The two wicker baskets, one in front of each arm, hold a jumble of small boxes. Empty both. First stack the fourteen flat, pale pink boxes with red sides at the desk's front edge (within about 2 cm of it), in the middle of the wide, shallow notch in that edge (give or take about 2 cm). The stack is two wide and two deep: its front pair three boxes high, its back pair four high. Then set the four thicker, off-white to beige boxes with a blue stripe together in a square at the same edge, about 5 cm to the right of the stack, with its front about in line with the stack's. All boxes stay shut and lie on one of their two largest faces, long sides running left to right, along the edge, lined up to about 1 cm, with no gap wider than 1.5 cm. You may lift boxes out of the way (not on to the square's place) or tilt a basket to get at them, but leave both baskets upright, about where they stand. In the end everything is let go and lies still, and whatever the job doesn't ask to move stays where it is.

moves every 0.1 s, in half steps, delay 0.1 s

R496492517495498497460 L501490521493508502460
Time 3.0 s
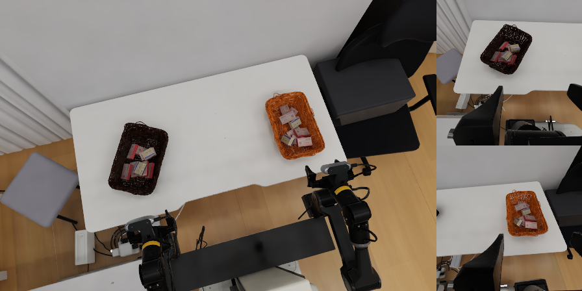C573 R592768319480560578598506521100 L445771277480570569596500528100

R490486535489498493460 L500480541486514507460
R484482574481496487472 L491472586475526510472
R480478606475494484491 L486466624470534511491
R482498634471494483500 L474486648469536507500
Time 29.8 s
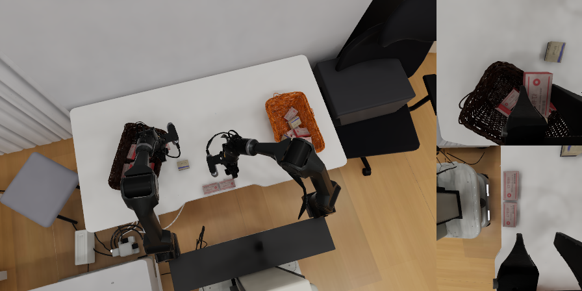C573 R513823333492599487472510596049 L449818351506598516534513407038

R608494623497492489500 L626508456496504491490
R611496620494492490500 L623516460496504491490
R620500607492492490500 L622526466496504491490
R628498599490490491500 L619534469496502491490
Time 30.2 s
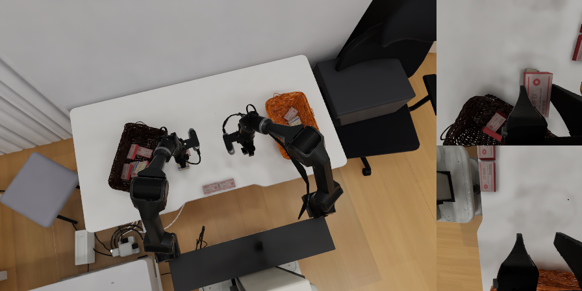C573 R531823354497599485472514595049 L470820345512598514531509405038

R637496587489490493500 L617550469496502493490
R644494578487492495500 L615562466496502493490
R649494565486492497500 L614572462495502495490
R653492556484492498500 L610576461495502495490
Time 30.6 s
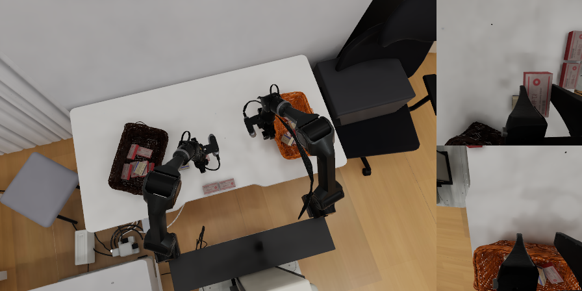C573 R553823369499598479471520594049 L490828341516598512528507404038

R656490542484492500500 L601576457495502497490
R661488533483494502500 L595572457
R654488517485494504500 L576554467499500498490
R647486507486496505500 L560538475499500498490
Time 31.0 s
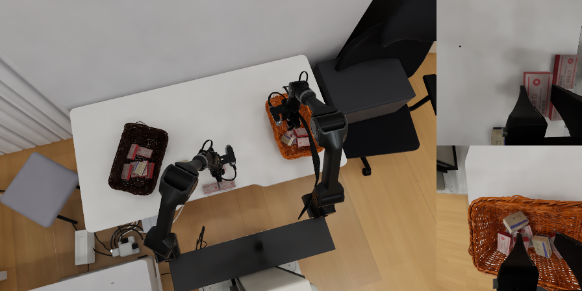C573 R579822377498596472471526592049 L506841333517598508525504403038

R614488499488496505500 L532518487
R588488495489496503500 L515506496
R549490493491496502500 L506500499
R522492495494496501500 L504498501
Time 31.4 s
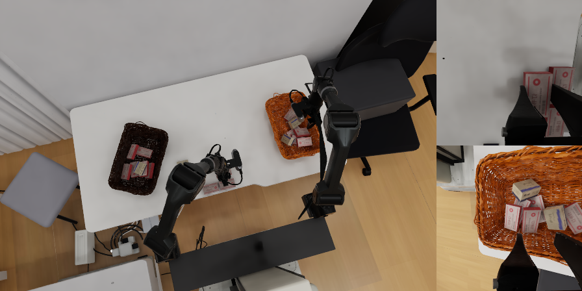C573 R598821378495595468471529591049 L511844330518598508525503403038

R507494496496496501500 L504498501
R503494497 L504498501
R503494497
R503494497
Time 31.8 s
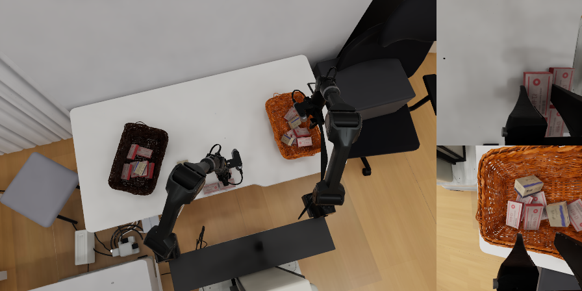C573 R599821378494594467470530591049 L511844330518598508525503403038

R503496497
R503498497
hold
hold
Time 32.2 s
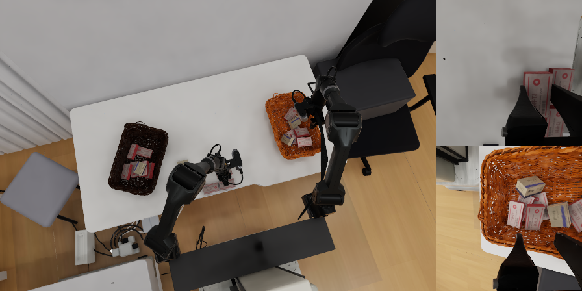C573 R599821377494594466469531590049 L511844330518598508526503403038

hold
hold
R494508507505514495517 L500512500500500502490
R489516512511526490517 L500522498497500503490
R481530520518552484508 L500530500
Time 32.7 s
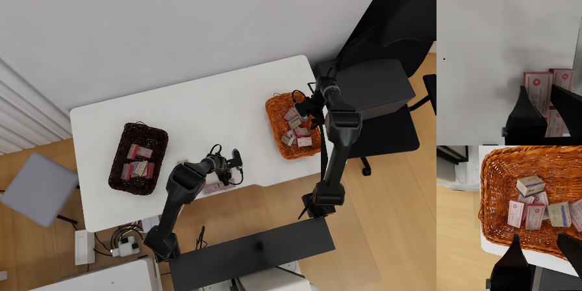C573 R599821377495594467472531591061 L512845331518598508526503404038

R476540523523568481500 L498532500
R471542526529580480500 L496528499
R469540527533586483500 L496524501
R468534529534590488500 L499518494
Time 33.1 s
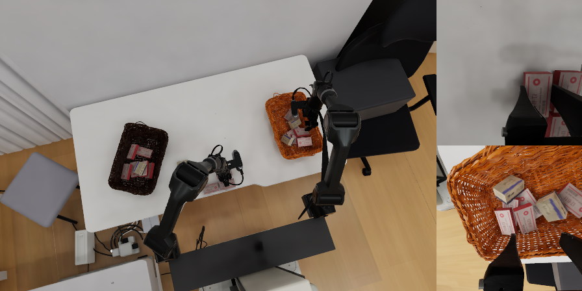C573 R598827380496598478509522597066 L512850330516598507527502404038

R468530529535590490500 L501514486
R468526529534590496500 L501510486
R469522527535590500500 L497508487
R472522524532578504500 L493508486
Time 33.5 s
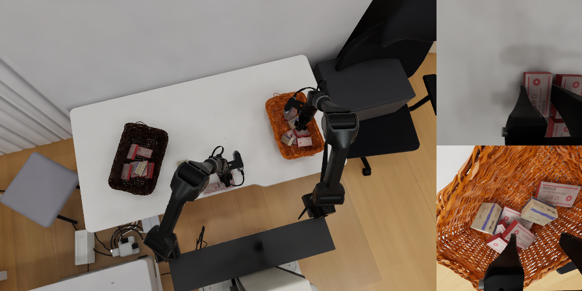C573 R595833383497600495555505583066 L513851330517598508527503404038

R474522521530568505500 L491508487
R479522518521544505500 L491508487
R485522513513526505500 L491508487
R488516507507512504500 L493506488
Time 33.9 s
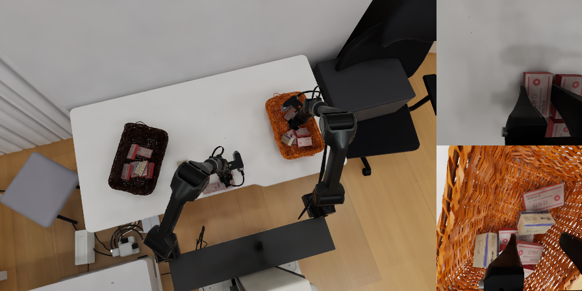C573 R592837385497600509579497561066 L513851330517598508527503404038

R489512502505508503500 L496504493
R491506502504506501500 L496504493
R491504502504504501500 L496504493
R491502502 L495504495
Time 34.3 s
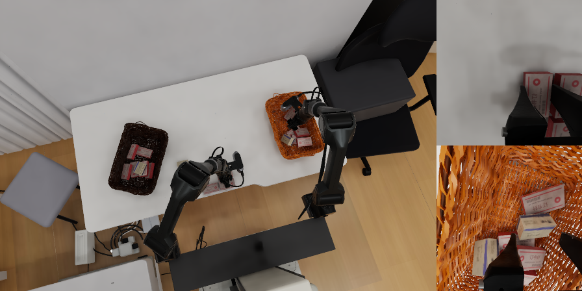C573 R592839385497599510581496558066 L513851330517598508526503403038

R491502502 L495502495
R494502501 L495502495
R496500499 L497502495
hold
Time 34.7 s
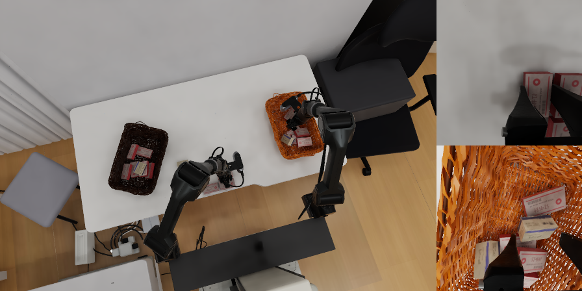C573 R591839386497599511581496558066 L513851330517598508526503403038

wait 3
R499500504
R499502506
R498508508
R497516512
R499520512
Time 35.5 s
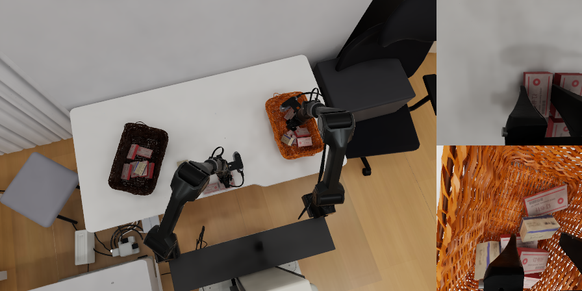C573 R591840385497599511581496558066 L512851330517598508526504403038

R499518514
R499512514
R499510512
R500510510
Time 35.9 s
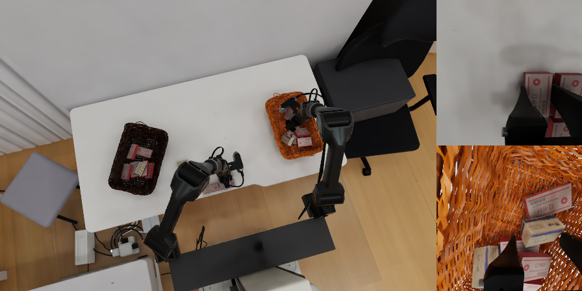C573 R591842386497599511582496558066 L512851330517598508526504403038

R498508508
R499508506
R499506506
R499506506
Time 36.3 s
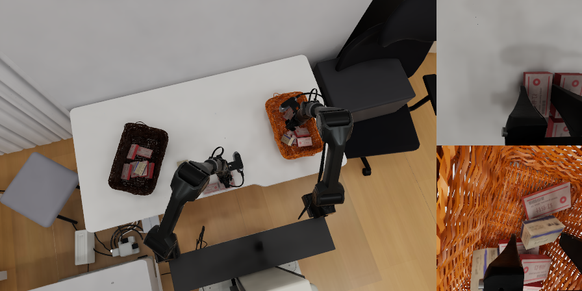C573 R591843386497599512582496557066 L512851330517598508526504403038

R499506504
R499500504
R501494506
R501494504
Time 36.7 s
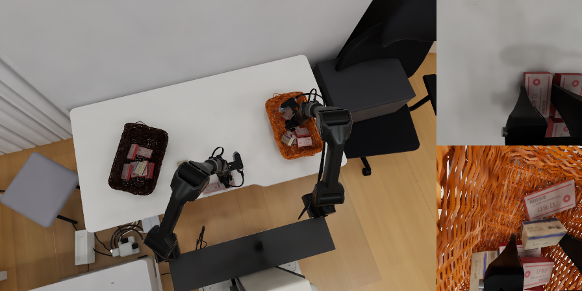C573 R591844386497599511582496557066 L512851330517598508526504403038

R499496504
R500496502
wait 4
L500498498
hold
hold
hold
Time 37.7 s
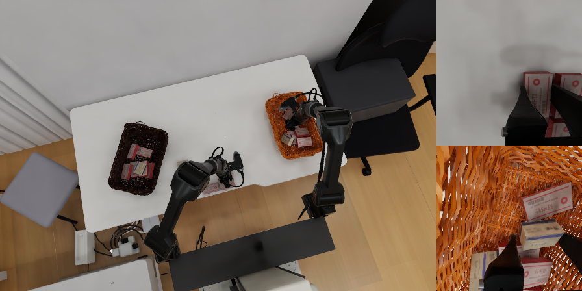C573 R591843387497599512582496557066 L512851330517598508526504404038

hold
R500500498500500500460 L500498500500502500514
R500500498500500500460 L500498500500502500506
R500502498500500500460
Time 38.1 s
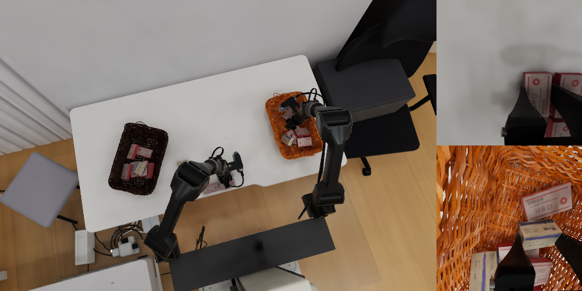C573 R591843387497599512582496557053 L512851330517598508526503404038

R500502498500500500460 L504496507
R500502498500500500460 L506494510
L506494508
L506494508
R501490494 L505488505
R502480492496500499490 L503482503
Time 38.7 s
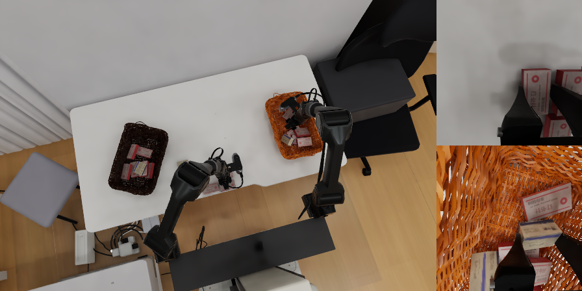C573 R591843387497599512582496558053 L511852328516598506526502403043

R495450495494492499490 L501468502500500500500
R487428495493484496490 L500454502
R467396498490460489490 L477420509501510504500
R449376506490440483490 L457388516503518505500
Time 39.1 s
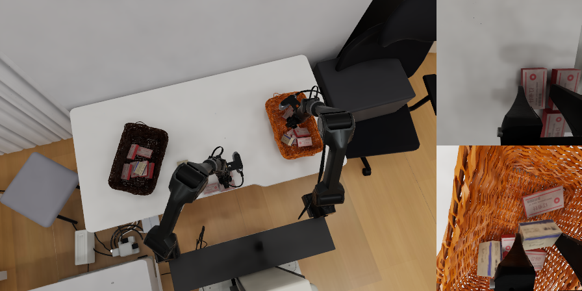C573 R589835387497599510579496562053 L512847328516598506525502403043

R424396515488424474490 L425380529505526512500
R409424519487418468490 L400388539506528516500
R392462519489414462490 L382428556505530520518
R385486517489414460490 L371456572505532520518
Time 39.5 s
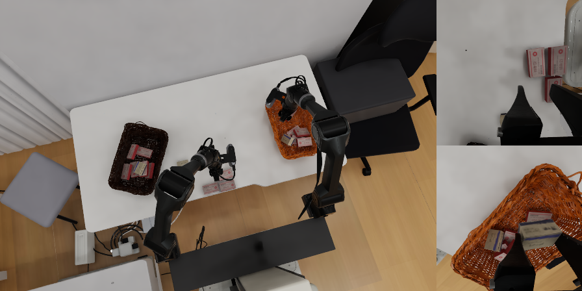C573 R574819391505600507546492588053 L500829334512599507512505401048

R375504513494418457490 L365478580505530520509
R370510512497420454490 L360490577504530519500
R371534508502432457490 L354498565499528520500
R377556505505444462490 L350502556497528522500
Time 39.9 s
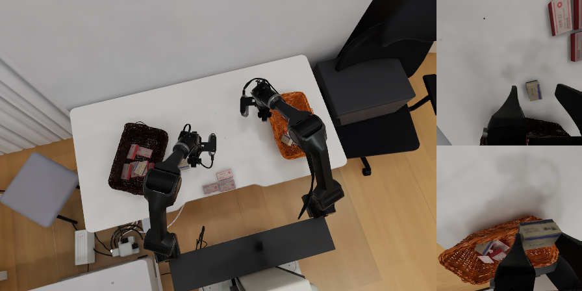C573 R550819393523597511497489599053 L478824347503600508496508400061

R406578504504464474490 L347500543493526521500
R433590504504478483490 L345498536493526521500
R466574506503490488490 L342498523489524518500
R486554509504496493490 L340498515489524518500
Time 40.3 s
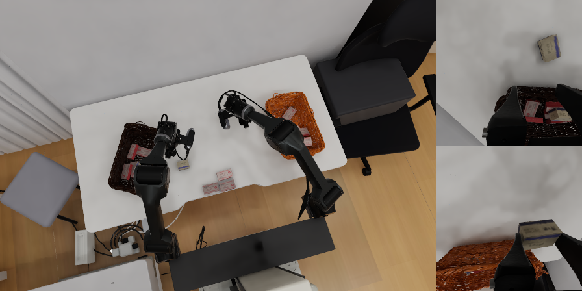C573 R533833392531593519473490596053 L452824355493600505481504402061

R496524509 L351498503488520516500
R498506510 L361496495486518515500
R498498510 L393496491489514512500
R498498510 L418498490492510508500
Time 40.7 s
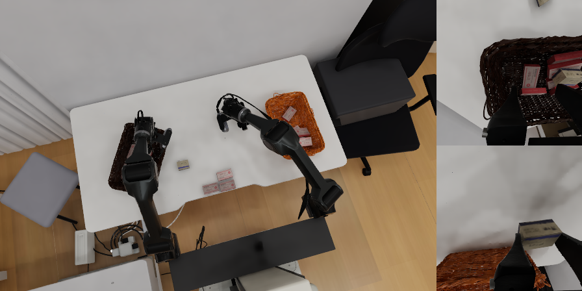C573 R532838392533593519471491595053 L428824355485599500472496404061

R498498510 L456500493495506503500
R498500508 L482500498
L494500501
hold
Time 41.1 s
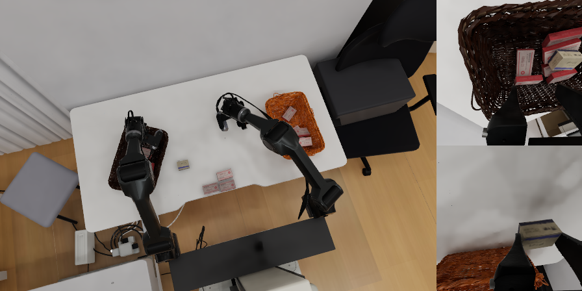C573 R532838393533592521472489595053 L420824354484599498469493405061

hold
hold
hold
hold
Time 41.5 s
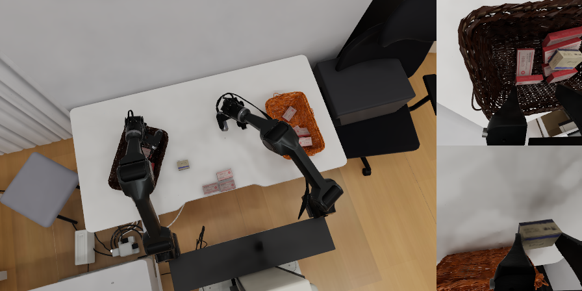C573 R532838393533592521472489595053 L420824354484599498469493405061

R500514500501504502490 L503518503501500504492
R498526500503508503490 L507536504502498507492
R498536501503506505490 L512570501504498509500
R496540501 L519598496505498512500
R498536501 L514594493504500509500
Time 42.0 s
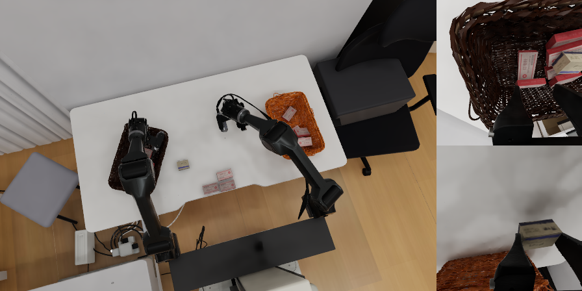C573 R532841393533592521475488596053 L420828354481598498469492405053

R500532502 L505578495
R501524504 L497554497
R499518504 L492540498
R499510504 L492530498
